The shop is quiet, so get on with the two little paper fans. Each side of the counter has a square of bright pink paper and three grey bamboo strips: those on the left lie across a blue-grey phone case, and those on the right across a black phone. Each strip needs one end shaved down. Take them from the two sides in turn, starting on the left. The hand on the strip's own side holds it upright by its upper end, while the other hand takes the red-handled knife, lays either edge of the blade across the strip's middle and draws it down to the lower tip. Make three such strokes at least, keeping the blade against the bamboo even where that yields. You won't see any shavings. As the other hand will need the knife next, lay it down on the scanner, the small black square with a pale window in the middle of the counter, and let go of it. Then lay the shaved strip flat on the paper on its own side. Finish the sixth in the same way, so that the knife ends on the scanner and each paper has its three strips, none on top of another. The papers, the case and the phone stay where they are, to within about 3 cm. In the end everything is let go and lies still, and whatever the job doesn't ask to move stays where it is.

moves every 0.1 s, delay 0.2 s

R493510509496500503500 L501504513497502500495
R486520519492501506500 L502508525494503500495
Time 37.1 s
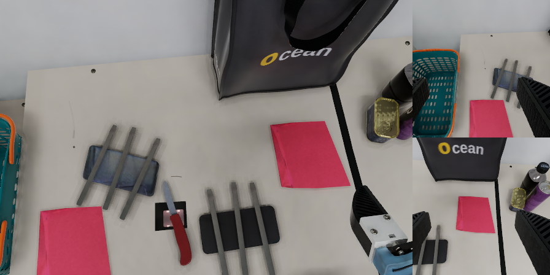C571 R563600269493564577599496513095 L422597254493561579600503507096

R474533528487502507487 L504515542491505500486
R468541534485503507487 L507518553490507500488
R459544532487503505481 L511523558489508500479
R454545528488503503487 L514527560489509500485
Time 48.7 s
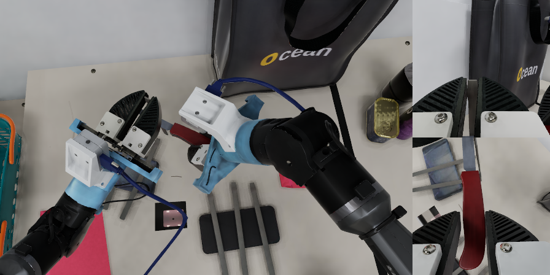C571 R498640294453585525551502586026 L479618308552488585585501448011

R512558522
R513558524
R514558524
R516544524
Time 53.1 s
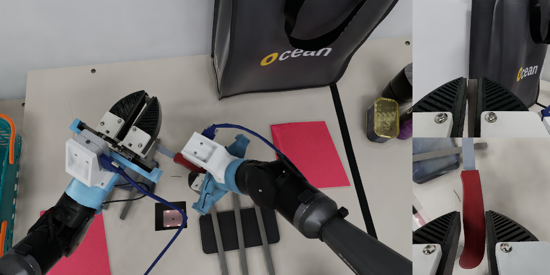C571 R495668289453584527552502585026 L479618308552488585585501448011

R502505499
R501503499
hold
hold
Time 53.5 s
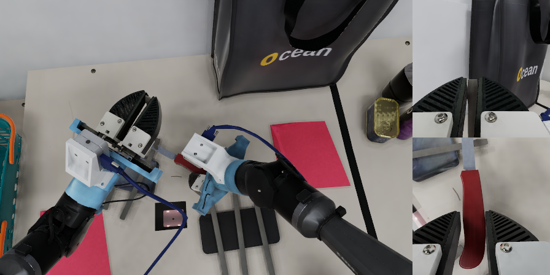C571 R496669289454585526552502585026 L479618308552488585585501448011

hold
R499506489499502500490 L492501499496498502500
R498512478499504500490 L485501498492495505500
R496510476499508500490 L476504496486491507500
R494503481501512500490 L468509494482489508500
R493496488502514501490 L461515493478487509500
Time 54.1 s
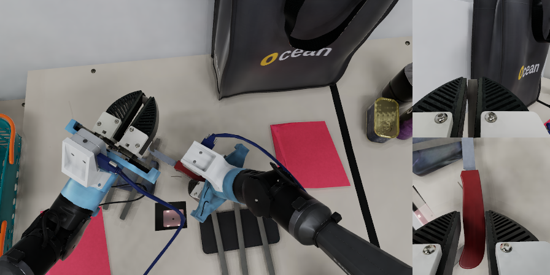C571 R495674282457586526557503582026 L475617307548497588588501452011

R493493491502515501490 L458518491477486509500
R493494491502515501490 L457521488475486509500
R493494491502515501490 L456522486475487508500
R493495489501517501490 L456525483475487508500
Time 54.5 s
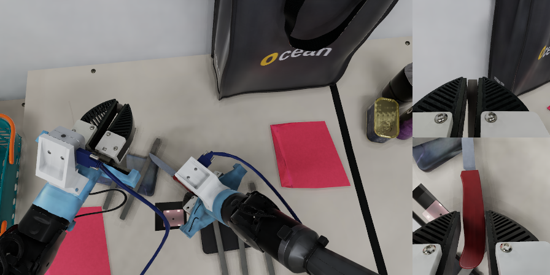C571 R492674278462586534570502572026 L462622303533524591594499466011

R494496487501519500490 L456527481475487507500
R492496483501525500490 L458531479476487507500
R489496480501531500490 L459533477476488506500
R486497477501536500490 L460535476477488505500
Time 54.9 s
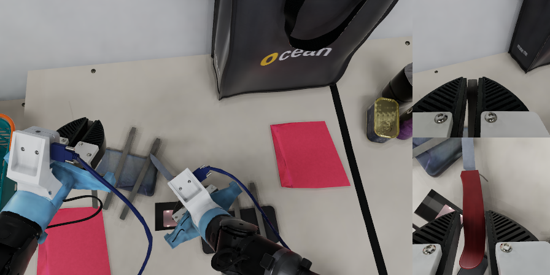C571 R489674273469586540581503558026 L450629298519547586598498479011

R486498475501539499490 L462536475477489505500
R488501476502536499490 L466538474478489504500
R492504479502532498490 L468539474479490503500
R498510487502521498490 L470541475480491502500
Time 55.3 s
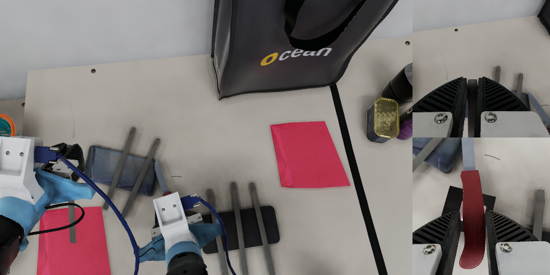C571 R482674263485586549597504523026 L438640289506568573600499492011

R502514494502512498490 L471546474480491501500
R504512500502506498490 L474552473479492501500
R505508504502503498490 L476554472479493501500
R504502506503502499490 L478551473480494500500
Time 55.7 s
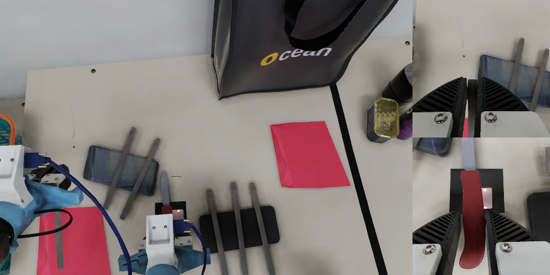C571 R481680258494586550600503506026 L428654281498582556600500504011

R504501505503501498490 L480549474482495500500
R504501504502501498527 L484544478485496500500
R504501504502500498527 L488540481487497500500
R504489505502500498521 L492532487491498500500
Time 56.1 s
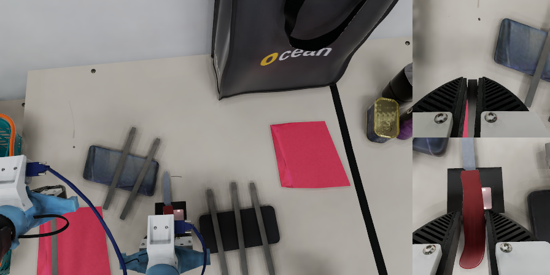C571 R480680258495586551600503506039 L422667274495591541599500511011

R505475504 L494526490494498500500
R511463507 L496520493496499500500
R517455510500500499500 L496517494497499500500
R526466513 L497514495
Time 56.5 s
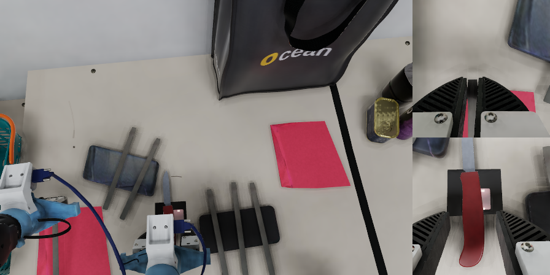C571 R481674259494586551600502507051 L421674272495593536599500512011

R534480517499501498500 L498512494
R528491513 L498510494
R516496507 L498508494
R506496503 L498507495
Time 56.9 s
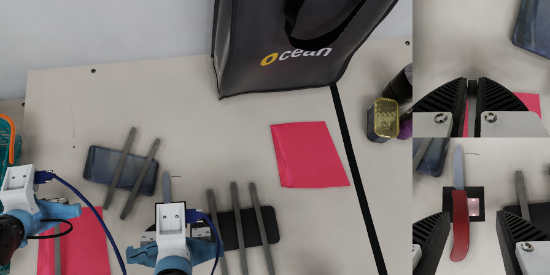C571 R489668262495587550600501507051 L421676272495593537599500512011

R503496502 L498507495
R503496502 L498507495
R503496502 L498506494
R503497502 L499505495
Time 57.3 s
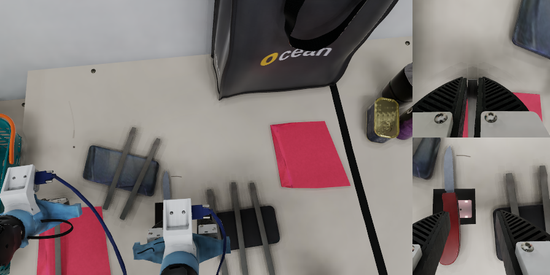C571 R489668263496587550600501507051 L420676272495593536599500513011

R502498501 L499503497
R502499501 L499502498
R502499501
hold
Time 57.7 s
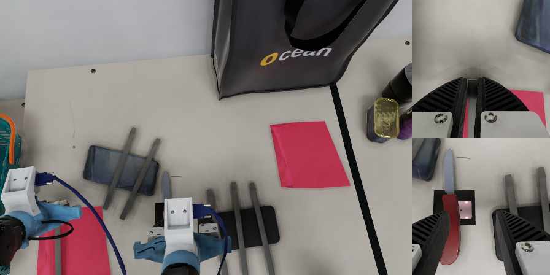C571 R490667263495587550600501507051 L420677271495594535599500513011

hold
hold
hold
hold
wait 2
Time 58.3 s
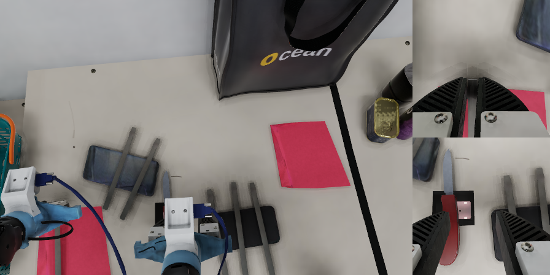C571 R490667263496587550600501507051 L420678271495594535599500513011

R516500507497499500500 L500500500500500500516
R532500514495497500500 L500500500500500500516
R549500522491495499484 L506482499500500500511
R556501526488493500484 L511463498
R557502527487491500490 L536461493503501500509
